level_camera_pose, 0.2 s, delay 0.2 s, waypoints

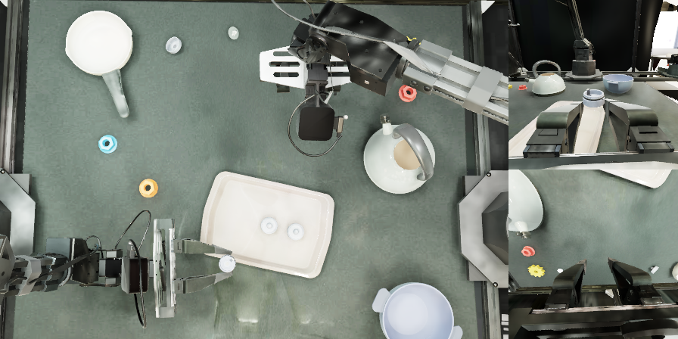R 102 757 225, -1 100 -6, -100 -1 -1, 39. L -24 761 -62, 100 -8 0, 0 0 -100, 24. Camera 856, 3 99 11, 100 -3 0
R526689306499600494400499499039 L494690235600492500500500400024

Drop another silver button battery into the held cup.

R532697319502599489400502500039 L494690235600493500500500400015
